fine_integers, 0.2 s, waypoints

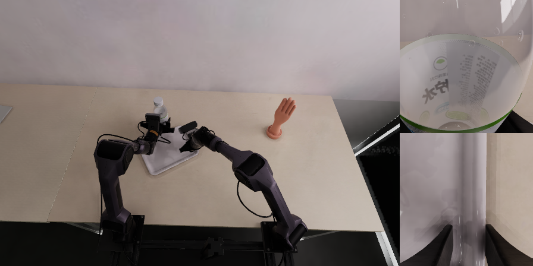R 388 65 17, 27 17 -95, 55 -84 0, 30. L 498 228 78, 93 -15 -34, -16 -99 0, 68. Camera -113 28 951, 53 1 -85, 6 -100 3
38833,6459,1652,-28899,-8612,-4784,2988,49816,22800,7788,24949,-1992,17453,6769

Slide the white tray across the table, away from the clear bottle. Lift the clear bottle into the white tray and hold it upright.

38756,6274,1489,-28969,-8657,-4637,1896,49816,22800,7788,24949,-1992,17453,5683
